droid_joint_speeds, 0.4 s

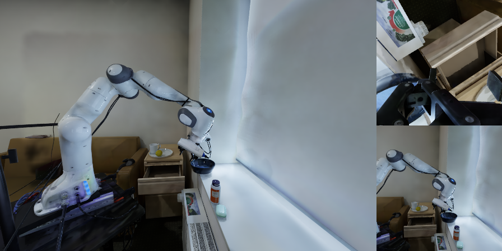R joints -5 33 -50 -107 51 97 -95, 446 -329 408, 15 53 -84, -34 82 46, 70. Camera -118 -785 702, 78 61 -13, 62 -79 2

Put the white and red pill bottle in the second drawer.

[-0.05, 0.09, -0.04, 0.22, -0.21, 0.17, -0.24, 0.21]
